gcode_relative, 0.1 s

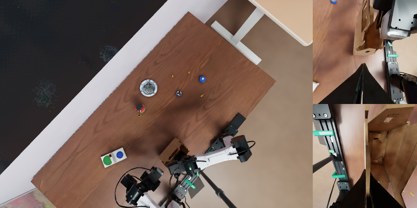R 145 25 158, 1 5 -100, 100 -1 0, 3. L 204 171 196, -15 -62 -77, -98 1 18, 0. Camera 358 -5 1345, 10 -9 -99, -75 -66 -1

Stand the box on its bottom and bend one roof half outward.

T1 G91 G1 X-0.3 Y-0.3 Z0.1 A-0.1 B0.2 C-0.1 S0.0
T2 G91 G1 X0.1 Y0.3 Z-0.5
